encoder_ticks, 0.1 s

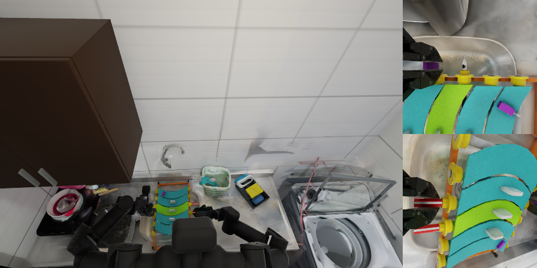R joints -24 -43 60 -112 14 26 33, 389 -12 42, 32 58 -75, 89 7 44, 16. L joints -26 61 -38 -105 127 52 69, 369 296 68, 13 1 -99, 7 -100 0, 13. Camera -107 -14 1352, 70 -3 -72, -1 -100 3
1777,1558,2730,776,2207,2347,2421,16,1756,2740,1614,853,3493,2635,2831,13

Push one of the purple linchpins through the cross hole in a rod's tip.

1777,1558,2730,776,2207,2347,2422,34,1756,2740,1613,854,3490,2635,2828,28
